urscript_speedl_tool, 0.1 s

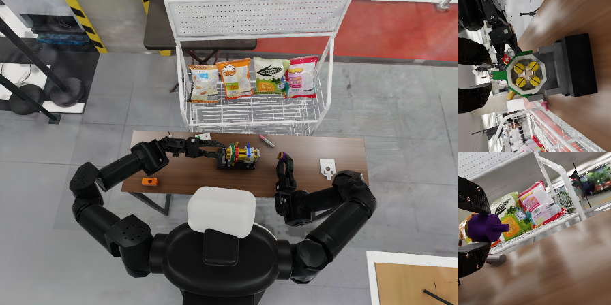R 248 1229 427, 3 16 99, -41 90 -13, 41. L -34 1147 435, 93 36 4, 3 -19 98, 23. Camera 1327, -1 94 35, 100 1 0

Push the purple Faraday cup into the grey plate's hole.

speedl(in_tool([-0.041, 0.031, 0.003, 0.00, -0.07, -0.10]), a=5) # right
rq_move(255) # right
speedl(in_tool([0.000, 0.000, 0.000, 0.00, 0.00, 0.00]), a=5) # left
rq_move(195) # left
